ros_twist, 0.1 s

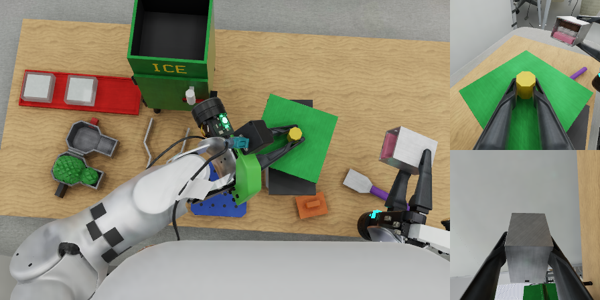R 273 -230 170, 96 -27 2, 8 23 -97, 34. L 303 -61 192, 43 -87 -25, -90 -44 -2, 16. Camera 131 24 811, 24 0 -97, 1 -100 0

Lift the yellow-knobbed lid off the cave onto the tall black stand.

right_twist: {linear: {x: 0.000, y: 0.000, z: 0.000}, angular: {x: 0.00, y: 0.00, z: 0.00}}
right_gripper: {position: 0.000}
left_twist: {linear: {x: -0.007, y: -0.006, z: -0.060}, angular: {x: 0.00, y: 0.00, z: 0.00}}
left_gripper: {position: 0.000}
